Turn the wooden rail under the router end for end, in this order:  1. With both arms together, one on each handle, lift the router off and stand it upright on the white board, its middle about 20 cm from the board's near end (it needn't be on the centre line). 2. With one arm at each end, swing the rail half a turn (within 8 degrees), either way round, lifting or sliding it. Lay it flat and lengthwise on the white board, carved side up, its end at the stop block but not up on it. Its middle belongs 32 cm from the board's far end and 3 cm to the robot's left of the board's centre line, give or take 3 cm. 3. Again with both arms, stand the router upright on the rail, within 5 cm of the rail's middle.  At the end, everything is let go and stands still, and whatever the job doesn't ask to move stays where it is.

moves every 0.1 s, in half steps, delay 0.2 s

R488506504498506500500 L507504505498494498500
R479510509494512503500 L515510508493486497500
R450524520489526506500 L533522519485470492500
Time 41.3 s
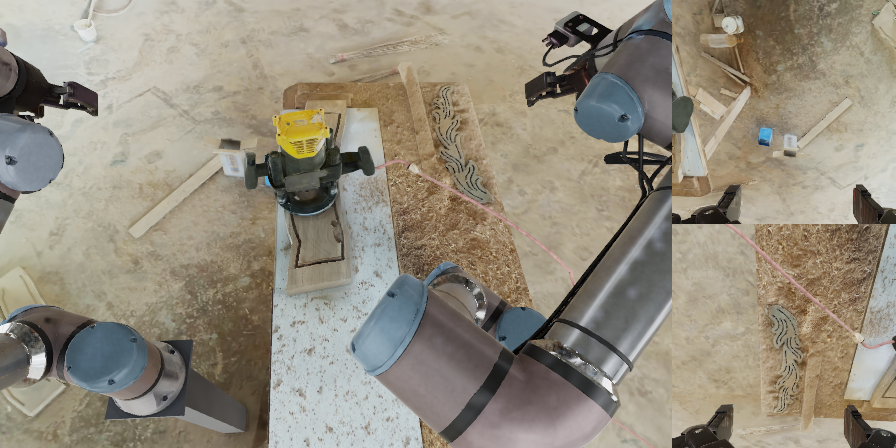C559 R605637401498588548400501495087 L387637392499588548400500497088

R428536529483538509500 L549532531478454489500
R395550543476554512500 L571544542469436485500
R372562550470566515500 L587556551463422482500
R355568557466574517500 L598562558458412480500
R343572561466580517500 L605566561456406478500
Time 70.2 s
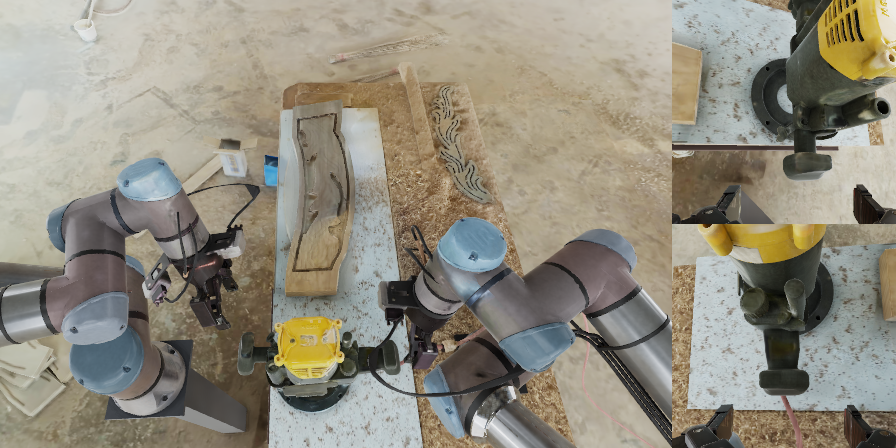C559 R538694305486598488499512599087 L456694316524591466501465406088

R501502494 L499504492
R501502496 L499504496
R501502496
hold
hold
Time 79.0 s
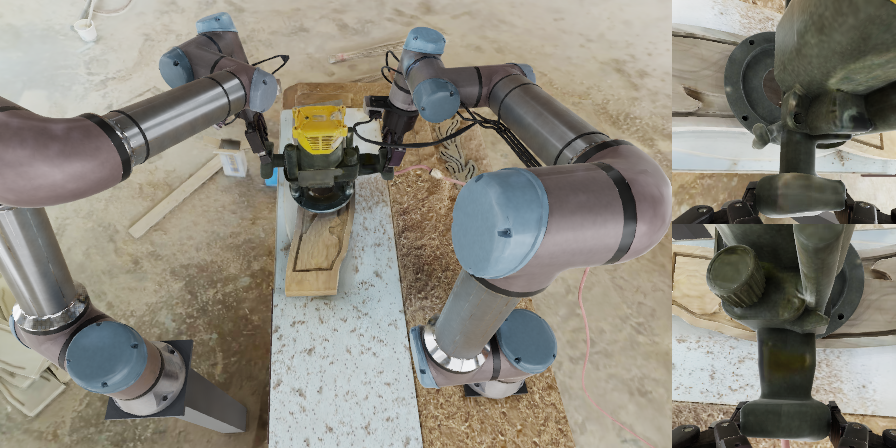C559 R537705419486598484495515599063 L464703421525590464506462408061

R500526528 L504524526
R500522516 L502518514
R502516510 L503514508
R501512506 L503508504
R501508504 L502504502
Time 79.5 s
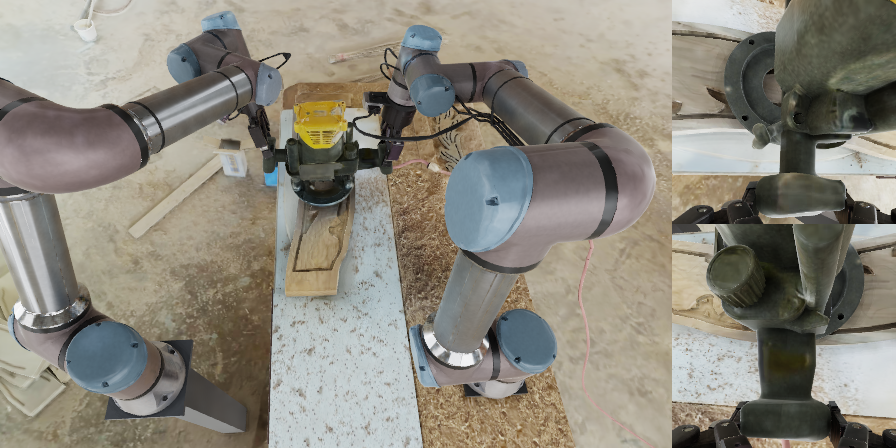C559 R537709425485598484495515599063 L464707428525590464506462408061

R500506502
R500504500
hold
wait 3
R500504500498500500524 L502500498498500498528
R500504500498500500524 L502502498498500498528
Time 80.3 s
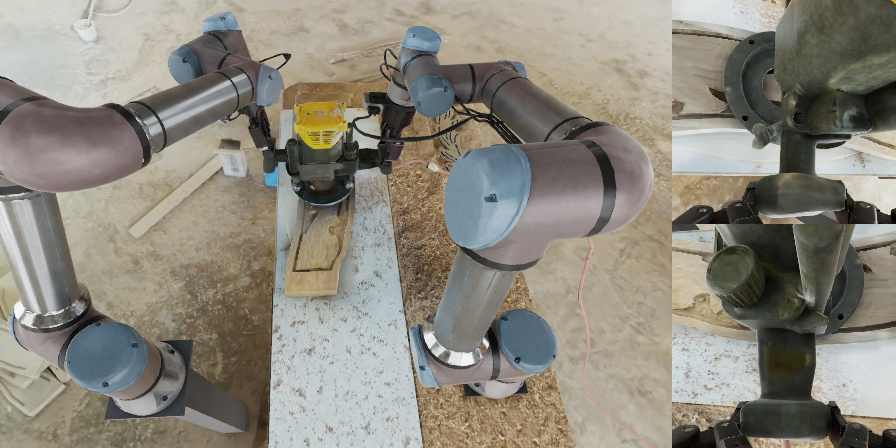C559 R537710426485598484495515599063 L464708428525590464506462408061

R500504500498500500524 L502502498498500498528
R500504500498500500524 L502500498498500500528
R502496500500500500522 L500494500498500500528
R504492497498500498507 L496490501498500502512
R507468503 L489470510
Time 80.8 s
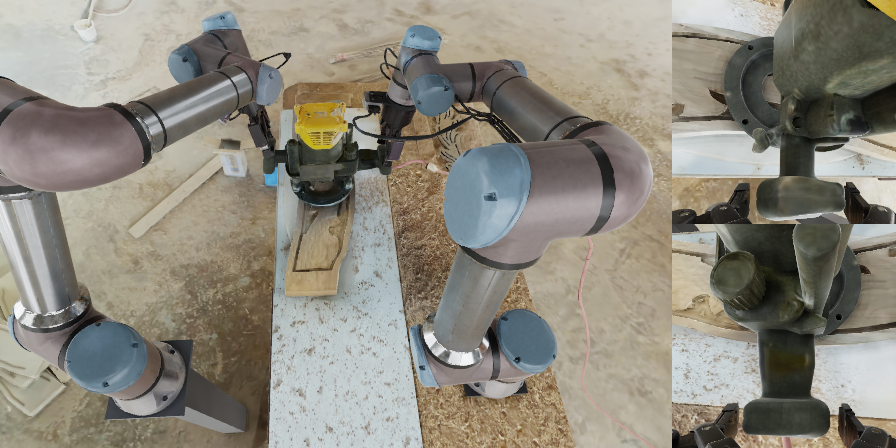C559 R537710426485598484495515599084 L465707428526590464506461408082

R509444507 L483450519
R516410514 L474420530
R519382517 L468396541
R521372519 L464386544
R521372519 L465386546
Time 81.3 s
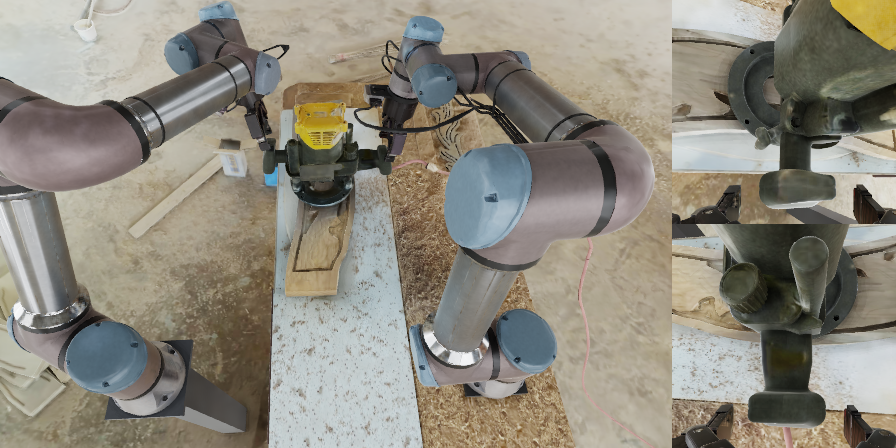C559 R538704427485598483495516599087 L463701431525590464506461408088

R517392516 L469406537
R514414512 L476428528
R509442507 L483454519
R507464503 L489474510
R504480499 L493488505
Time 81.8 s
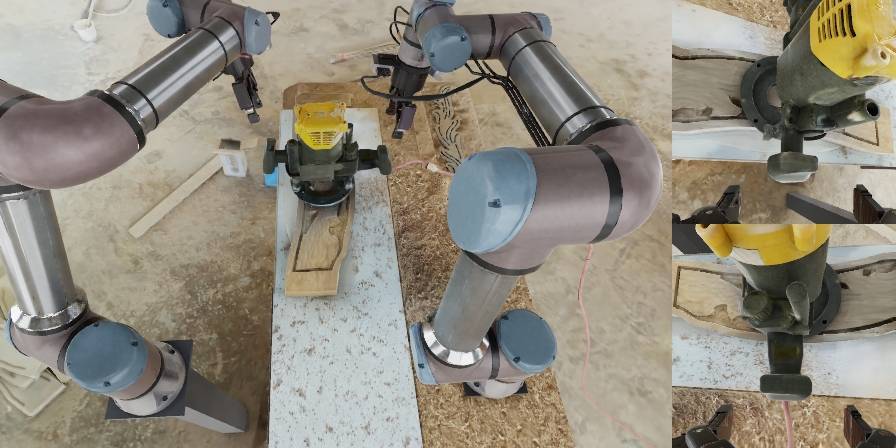C559 R540687430485598483495516599087 L459685437525590464506461408088

R504490499 L496498503
R502496500
L498504500
L498504498
L498504498
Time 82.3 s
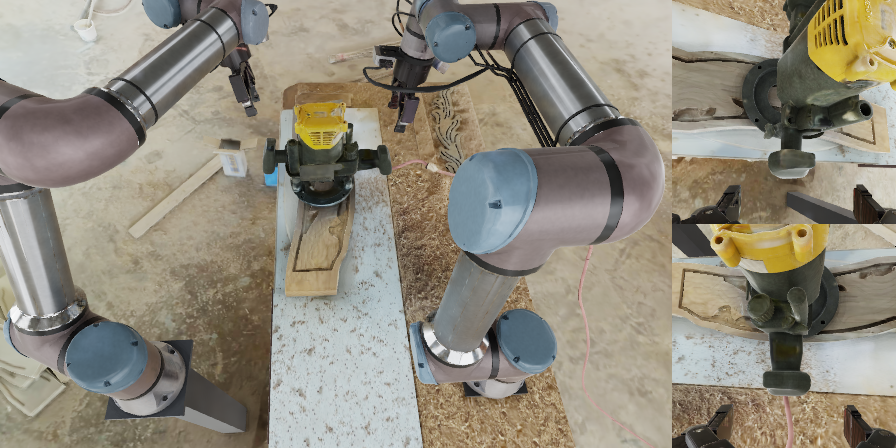C559 R541683430486598483495516599087 L458682438525590464506461408088

hold
hold
hold
hold
hold
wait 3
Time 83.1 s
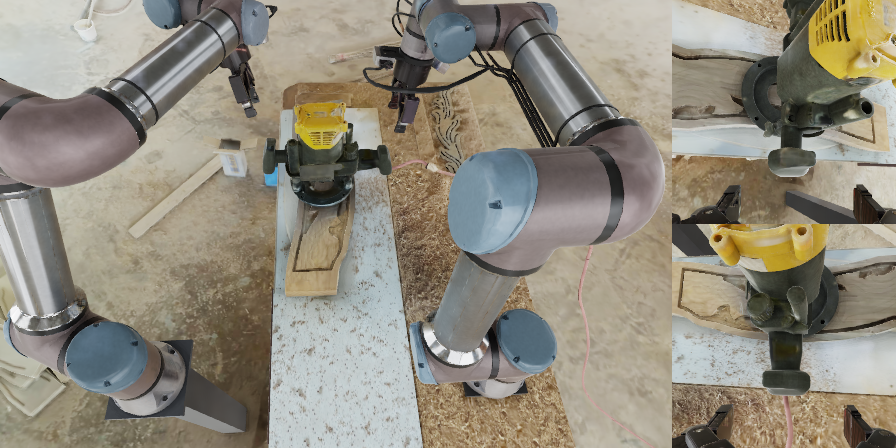C559 R541683430486598484495516599087 L458683438525590463506461408088

hold
hold
hold
hold
hold
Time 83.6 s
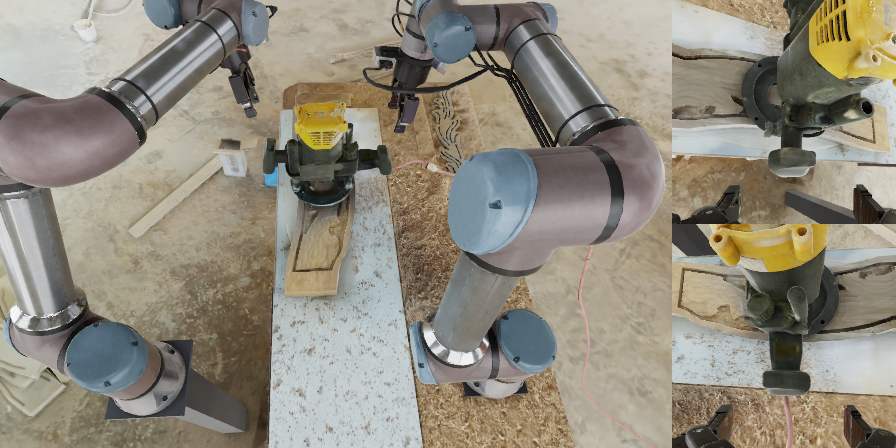C559 R541683430486598484495516599087 L458683438525590463506461408088

hold
hold
hold
hold
hold
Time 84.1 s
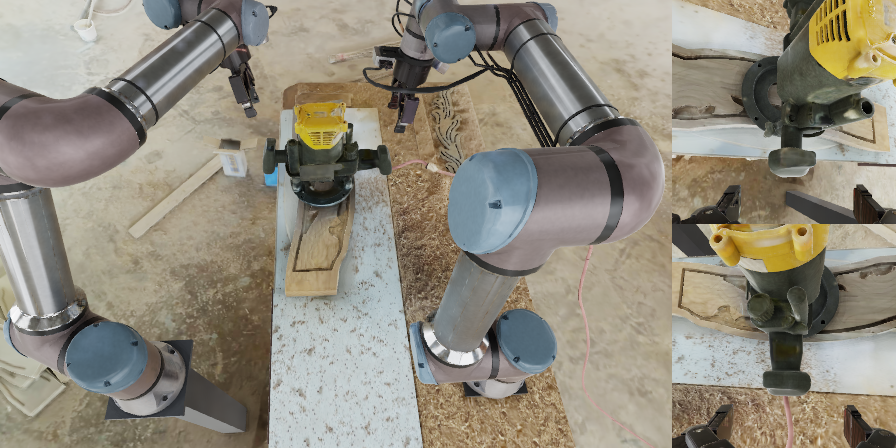C559 R541683430486598483495516599087 L458683438525590463506461408088

done
